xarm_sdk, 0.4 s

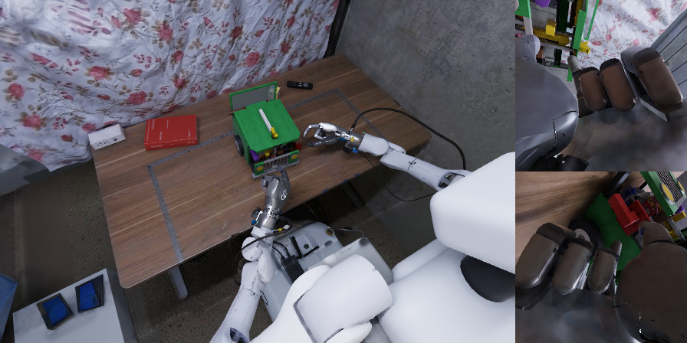R 529 -149 94, 9 87 -49, -99 10 -1, 33, tips -64 -141 232, -64 -184 231, -25 -142 141, -5 -144 132, 11 -151 128. L 433 86 150, 96 -3 -28, 22 -51 83, 39, tips -73 140 217, -74 190 221, -35 149 126, -22 154 116, -3 163 109. Camera 30 341 963, 46 -23 -86, -45 -89 0
right.set_servo_cartesian([529.3, -148.8, 94.1, -179.1, 60.9, -95.2])
right.set_gripper_position(296)
right.move_thumb(-64.1, -140.7, 232.0)
right.move_index(-63.6, -184.5, 231.1)
right.move_middle(-25.0, -142.1, 141.5)
right.move_ring(-5.2, -143.6, 131.6)
right.move_little(11.1, -150.8, 128.0)
left.set_servo_cartesian([433.0, 85.9, 149.9, 108.3, -29.0, 78.8])
left.set_gripper_position(349)
left.move_thumb(-73.0, 139.8, 216.8)
left.move_index(-73.6, 190.4, 220.5)
left.move_middle(-34.9, 149.4, 125.5)
left.move_ring(-21.6, 153.7, 116.2)
left.move_little(-2.6, 162.6, 108.5)

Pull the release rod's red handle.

right.set_servo_cartesian([529.1, -149.0, 94.2, -179.2, 60.8, -95.2])
right.set_gripper_position(290)
right.move_thumb(-64.2, -140.7, 232.1)
right.move_index(-63.7, -184.6, 231.2)
right.move_little(11.0, -151.0, 127.9)
left.set_servo_cartesian([425.2, 70.1, 132.1, 119.3, -15.7, 69.7])
left.set_gripper_position(409)
left.move_thumb(-73.5, 138.8, 216.9)
left.move_index(-74.6, 192.6, 220.8)
